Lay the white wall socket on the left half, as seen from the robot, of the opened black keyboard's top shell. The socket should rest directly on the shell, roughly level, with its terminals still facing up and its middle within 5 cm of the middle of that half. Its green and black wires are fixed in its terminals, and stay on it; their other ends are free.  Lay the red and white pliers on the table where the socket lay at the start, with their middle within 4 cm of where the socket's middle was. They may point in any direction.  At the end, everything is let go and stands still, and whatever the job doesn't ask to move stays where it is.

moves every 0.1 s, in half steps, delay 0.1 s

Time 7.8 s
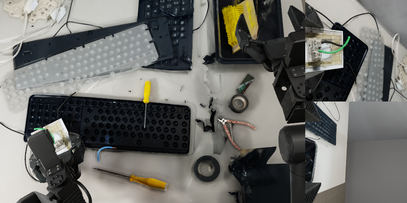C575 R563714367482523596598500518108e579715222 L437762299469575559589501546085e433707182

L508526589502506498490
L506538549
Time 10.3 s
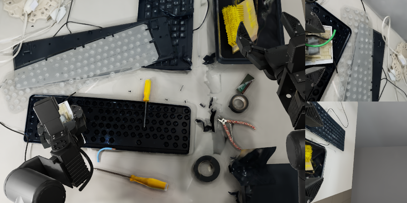C575 R561719360474533591596500527091e585714220 L438762315472575560591500542074e432712198

R493562397465466485500e607466475 L508418483502500500528
R499570396465466481500 L505438484500500500511
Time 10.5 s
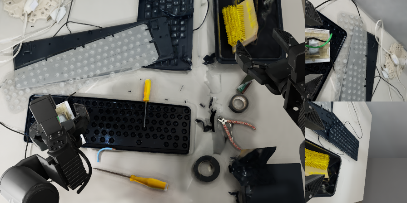C575 R559725350465545582592501539086e593712217 L439753313472574561591500542099e432712198

R493570399468466479500 L503468492
R493572399468466477500 L498488500
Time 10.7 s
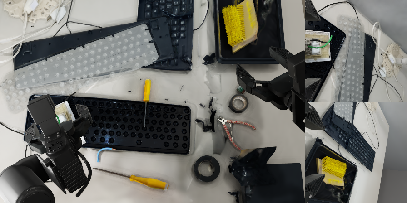C575 R558732339459557571587501550086e602708216 L440748311472575560591500542107e432712198

R487576398470466477500
R487578398470468475500
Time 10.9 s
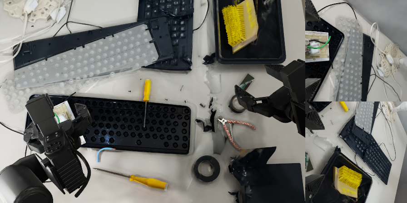C575 R557740329456568559580500560086e609704216 L440747312472574561591500542107e432712198

R488578403472470476500 Le490496499
R489572413478470478500 Le490496499
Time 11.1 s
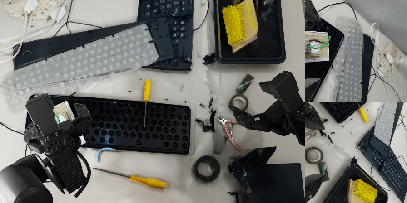C575 R556748319456577547573500568086e615700217 L440747312472574561591500542106e432712198

R492558433483476483500
R494548447487482485500
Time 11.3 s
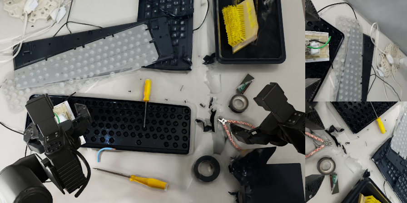C575 R555754311458583537566500575086e619697218 L440747311472574561591500542106e431711198

R498524474493490491500
R499510490
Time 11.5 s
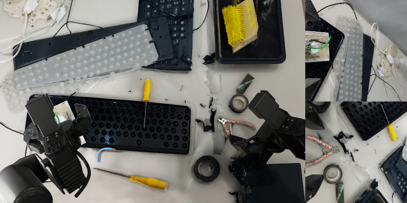C575 R555758306460586532562500578086e621695219 L440747311472574561591500542106e431711198

R502502502
hold
